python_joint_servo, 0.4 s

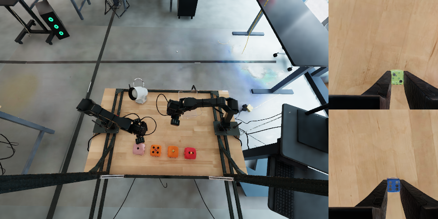R joints -5 105 84 -48 0 0, 53 -41 145, 4 34 -94, 99 -13 0, 13. L joints -16 81 44 -36 -10 -32, -63 189 74, 9 -33 -94, -97 -25 0, 13. Camera -319 29 1056, 42 -1 -91, 2 -100 1
right.servo_j([-0.092, 1.829, 1.459, -0.833, 0.005, 0.000])
right.gripper.move(0.013)
left.servo_j([-0.276, 1.412, 0.769, -0.636, -0.175, -0.565])
left.gripper.move(0.013)

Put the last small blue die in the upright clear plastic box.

right.servo_j([-0.398, 1.630, 1.295, -0.897, -0.125, -0.377])
right.gripper.move(0.000)
left.servo_j([-0.597, 1.422, 0.900, -0.744, -0.177, -0.555])
left.gripper.move(0.000)
